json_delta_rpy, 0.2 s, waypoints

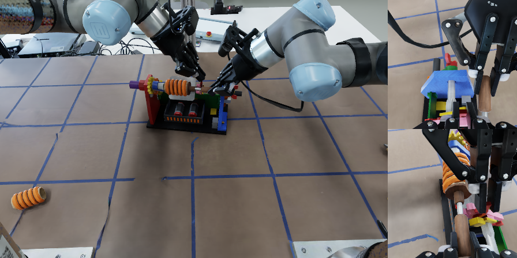R 490 -70 196, 24 58 -78, 96 -28 9, 17. L 529 -33 219, -6 -59 -81, -98 18 -6, 11. Camera -16 -11 612, 65 0 -76, -2 -100 -2

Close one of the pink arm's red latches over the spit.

{"right": {"position": {"x": 13.0, "y": -3.0, "z": -9.3}, "rotation": {"roll": 3.3, "pitch": -0.8, "yaw": 4.5}, "grip": 0.00}, "left": {"position": {"x": -0.2, "y": 0.1, "z": 0.0}, "rotation": {"roll": 0.0, "pitch": 0.1, "yaw": 0.0}, "grip": 0.00}}
